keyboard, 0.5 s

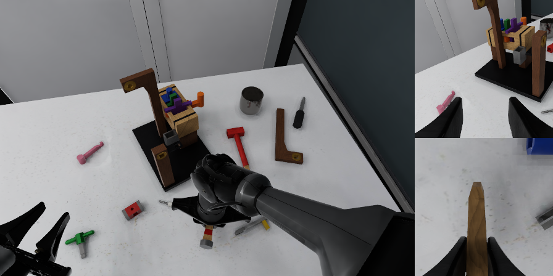R 7 586 181, -2 100 -5, 99 1 -17, 15. L -267 428 141, 26 24 94, 93 20 -31, 40. Camera 646, 0 81 58, 100 0 0

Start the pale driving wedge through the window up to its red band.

R> d5 r5 w17 k1 e18 j3 x15 L> d53 f16 w22 i3 e14 j14 z5
